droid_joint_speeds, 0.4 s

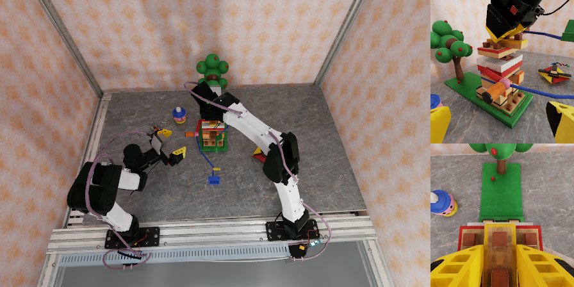R joints 41 120 119 -57 26 35, 438 -20 199, 63 -2 -77, -3 -100 0, 31. L joints -6 93 20 71 44 2, 330 133 152, 59 -80 -2, -80 -59 -1, 92. Camera -175 4 956, 52 -3 -85, -5 -100 0

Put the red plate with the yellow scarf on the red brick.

[0.00, 0.00, -0.06, 0.06, 0.00, 0.00, 1.00, 0.00, 0.00, 0.00, 0.00, 0.00, 0.00, 0.00]
